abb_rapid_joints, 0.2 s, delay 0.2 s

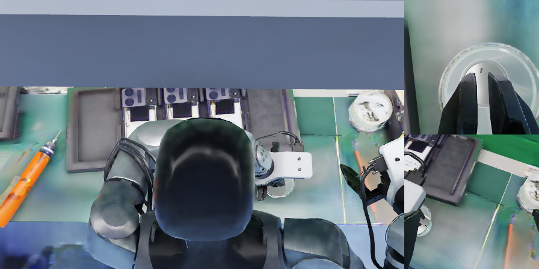R joints 11 -38 -67 -51 16 73 85, 171 -264 218, 71 37 -60, 45 -89 -2, 82. L joints -82 4 -81 10 -70 58 6, 175 -142 40, 0 -47 -88, -100 0 0, 9. Camera -97 8 1044, 34 1 -94, 4 -100 0
T_ROB_R: MoveAbsJ [10.7,-37.6,-66.9,-51.0,16.0,72.8,84.5], vmax, fine, tool0;
T_ROB_R: g_MoveTo 81.8;
T_ROB_L: MoveAbsJ [-81.7,4.2,-81.1,9.9,-70.4,57.7,6.4], vmax, fine, tool0;
T_ROB_L: g_MoveTo 8.7;

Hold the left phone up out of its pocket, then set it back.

T_ROB_L: MoveAbsJ [-86.1,12.7,-69.9,-4.0,-85.8,69.5,16.4], vmax, fine, tool0;
T_ROB_L: g_MoveTo 14.9;
